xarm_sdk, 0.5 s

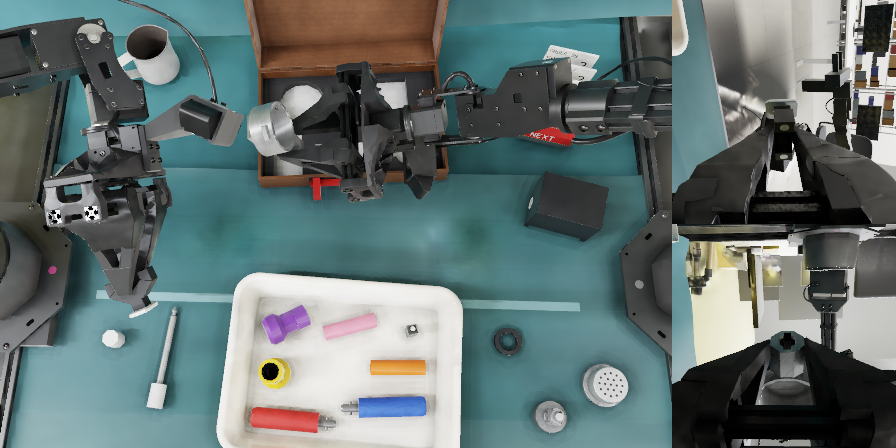R 128 57 177, -4 96 -29, -100 -4 2, 23. L -53 187 274, -91 -15 -39, -40 6 92, 13. Camera -159 -11 792, 30 3 -95, 2 -100 -2
right.set_servo_cartesian([128.4, 57.3, 176.7, 175.6, 73.1, -92.0])
right.set_gripper_position(286)
left.set_servo_cartesian([-53.2, 186.9, 274.2, 112.8, -6.7, -83.2])
left.set_gripper_position(155)

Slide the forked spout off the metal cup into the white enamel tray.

right.set_servo_cartesian([128.4, 57.3, 176.6, 175.8, 73.1, -91.9])
right.set_gripper_position(0)
left.set_servo_cartesian([-30.0, 205.5, 251.6, 134.6, 2.6, -88.0])
left.set_gripper_position(0)
